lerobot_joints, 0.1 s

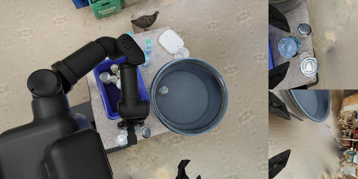R joints 7 -8 -19 -116 12 46 41, 482 -348 205, 78 19 -59, 25 -97 1, 95. L joints 110 152 76 -128 67 65 10, 191 -34 159, -6 -34 -94, -99 17 0, 94. Camera 239 81 1113, 4 11 -99, 95 -30 1
{"right_j1.pos": 7.1, "right_j2.pos": -7.8, "right_j3.pos": -18.9, "right_j4.pos": -115.6, "right_j5.pos": 11.7, "right_j6.pos": 46.5, "right_j7.pos": 40.9, "right_grip.pos": 100, "left_j1.pos": 110.2, "left_j2.pos": 151.9, "left_j3.pos": 76.4, "left_j4.pos": -127.6, "left_j5.pos": 66.6, "left_j6.pos": 64.5, "left_j7.pos": 10.3, "left_grip.pos": 99}

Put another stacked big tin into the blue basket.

{"right_j1.pos": 7.1, "right_j2.pos": -7.8, "right_j3.pos": -18.9, "right_j4.pos": -115.6, "right_j5.pos": 11.7, "right_j6.pos": 46.5, "right_j7.pos": 40.9, "right_grip.pos": 100, "left_j1.pos": 110.4, "left_j2.pos": 152.0, "left_j3.pos": 75.8, "left_j4.pos": -127.2, "left_j5.pos": 65.8, "left_j6.pos": 63.9, "left_j7.pos": 9.8, "left_grip.pos": 98}
